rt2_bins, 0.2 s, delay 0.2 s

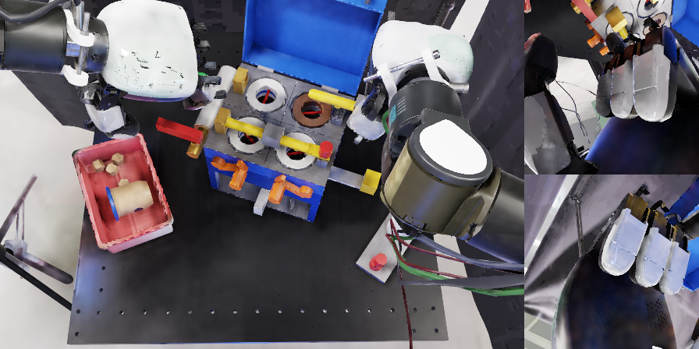R 465 -135 194, 27 50 -82, -92 38 -8, 16, tips 33 91 70, 33 48 75, 25 75 6, 39 75 -6, 52 74 -22. L 452 98 201, -19 -9 -98, 43 -91 0, 54, tips 21 -108 71, 21 -29 74, 23 -72 9, 39 -70 -3, 56 -67 -12. Camera 149 -8 721, 40 -1 -92, 0 -100 1

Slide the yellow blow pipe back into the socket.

0 134 142 125 128 128 128 255 128 128 128 128 128 128 128 128 128 128 128 128 128 128 128 128 128 128 128 128 128 93 128 128 128 128 128 128 128 128 128 128 128 128 128 128 128
